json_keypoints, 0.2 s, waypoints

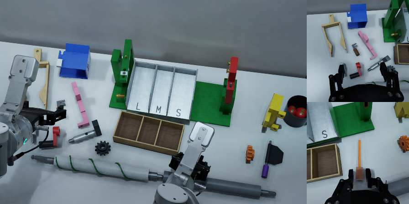R 516 -47 55, 72 -17 -67, -25 -97 -2, 24. L 526 294 186, 71 1 -71, 1 -100 0, 71. Camera 103 -15 1043, 48 8 -87, 15 -99 0
{"right": {"points": [429.3, -26.3, 135.7, 521.1, -25.5, 55.2, 510.0, -68.5, 54.5]}, "left": {"points": [441.3, 293.4, 270.8, 526.5, 248.6, 186.0, 525.9, 339.6, 186.1]}}

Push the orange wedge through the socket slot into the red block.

{"right": {"points": [427.4, -23.3, 131.4, 517.7, -24.5, 49.4, 505.6, -66.7, 48.5]}, "left": {"points": [441.3, 293.4, 270.9, 526.5, 248.6, 186.1, 525.8, 339.6, 186.2]}}
